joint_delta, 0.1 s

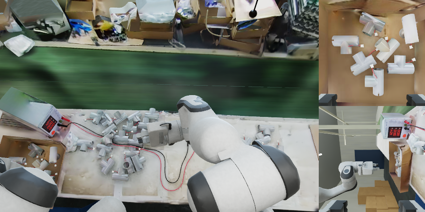R joints 55 14 -35 -144 99 86 -20, 339 110 237, -24 97 -1, -1 -1 -100, 51. L joints 48 -2 17 -145 1 144 109, 195 643 191, 0 1 -100, 0 -100 -1, 70. Camera 57 17 1114, 44 2 -90, 3 -100 -1

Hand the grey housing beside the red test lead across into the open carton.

R500500500500500500500499 L497486496511506473488499
